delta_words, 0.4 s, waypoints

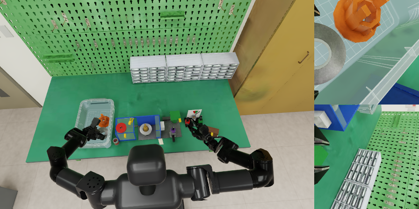R 216 1130 552, -55 25 80, 79 -18 59, 34. L -464 1369 588, 31 84 45, 81 1 -58, 106. Camera 1425, -1 85 53, 100 1 0

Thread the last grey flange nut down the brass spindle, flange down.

R right 0 open 1 L right 5 down 13 away 4 tipaway 0 open 1
